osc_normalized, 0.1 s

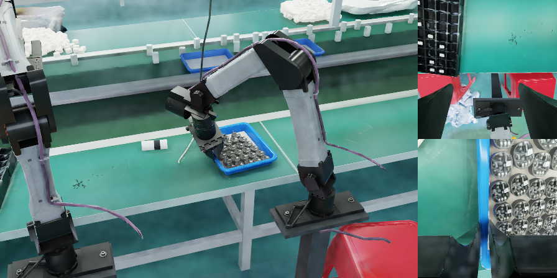R 282 -123 25, 39 -21 -89, 9 -96 27, 9. L 271 353 317, 47 1 -88, -1 -100 -2, 87. Camera -758 199 808, 80 -23 -55, -29 -96 -1

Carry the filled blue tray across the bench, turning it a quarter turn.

[-0.015, 0.007, 0.053, 0.001, 0.005, 0.024, 1.00, 0.000, 0.000, 0.000, 0.000, 0.000, 0.000, -1.00]
